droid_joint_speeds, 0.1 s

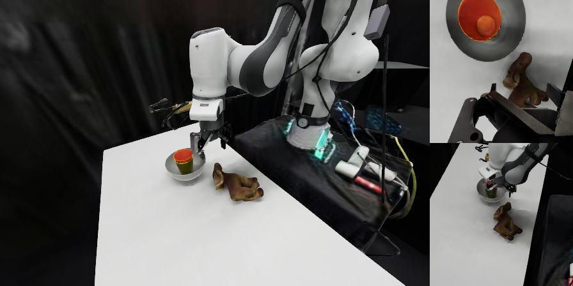R joints -19 7 12 -142 -5 150 -97, 472 -61 144, 0 -2 -100, -100 -8 0, 88. Camera 658 283 456, -41 -72 -57, -85 52 -5

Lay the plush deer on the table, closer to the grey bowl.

[0.00, 0.02, -0.01, 0.01, -0.02, 0.00, 0.01, 0.00]
